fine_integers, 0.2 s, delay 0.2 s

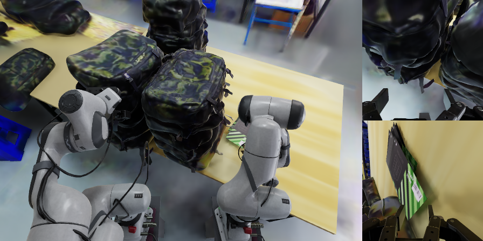R 393 -393 63, 80 12 -59, -59 -4 -81, 41. L 345 298 520, 44 -3 -90, 0 -100 3, 88. Camera -126 1 1250, 53 1 -85, 1 -100 -1
39265,-39280,6309,-17090,15527,-7438,4053,34482,29780,52033,30294,161,6966,8837

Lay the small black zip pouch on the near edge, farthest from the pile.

40495,-40139,4661,-17134,15341,-7979,4021,34483,29777,52036,30293,161,6967,8840
